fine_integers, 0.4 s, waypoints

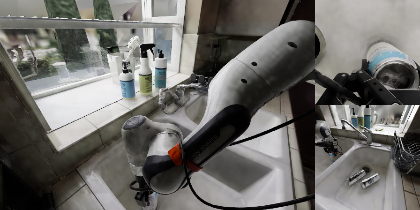R 528 338 -163, -14 0 -99, -41 91 6, 65. Camera 343 493 400, 58 -62 -52, -73 -69 0
52762,33761,-16344,6361,-29324,-532,6485

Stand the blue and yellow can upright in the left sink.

52675,33665,-16517,6361,-29325,-531,8731
